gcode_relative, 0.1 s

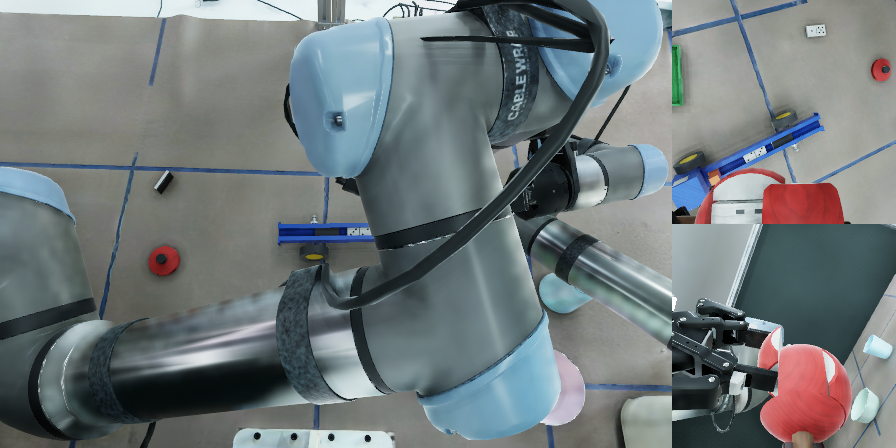R 416 -166 274, -26 96 9, 40 19 -90, 16. L 435 -83 333, 19 24 -95, 30 91 29, 52. Camera 195 -22 807, 35 0 -94, 2 -100 1

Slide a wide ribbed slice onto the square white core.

T1 G91 G1 X0.0 Y0.0 Z0.0 A0.0 B0.0 C0.0 S0.0
T2 G91 G1 X-0.4 Y-0.8 Z-0.3 A0.0 B0.0 C0.0 S11.3
